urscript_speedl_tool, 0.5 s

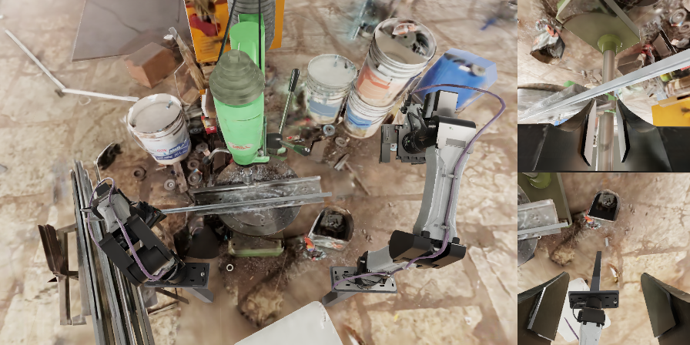R 386 679 445, 3 87 49, 100 0 -5, 87. L -363 925 378, 19 97 16, -78 5 63, 25. Camera 1000, -1 86 51, 100 2 0

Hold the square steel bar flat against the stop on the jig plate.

speedl(in_tool([0.000, 0.000, 0.000, 0.00, 0.00, 0.00]), a=5) # right
rq_move(0) # right
speedl(in_tool([-0.161, -0.061, 0.038, 0.13, -0.05, 0.84]), a=5) # left
rq_move(182) # left
